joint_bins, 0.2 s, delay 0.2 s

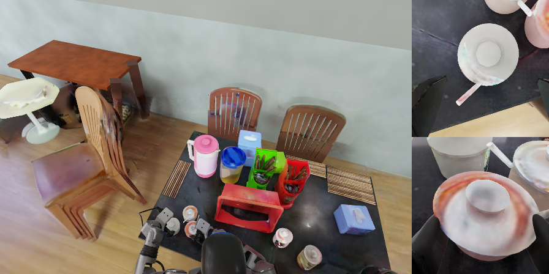R joints -37 -12 48 23 16 13 17, 273 95 37, 37 81 -46, 91 -42 -1, 59. L joints -19 46 1 -13 13 65 -68, 269 218 99, 36 -30 -88, -64 -76 0, 82. Camera -111 69 1151, 67 -4 -74, -4 -100 2

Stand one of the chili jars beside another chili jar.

128 128 128 130 128 126 130 238 128 128 128 128 128 128 128 255
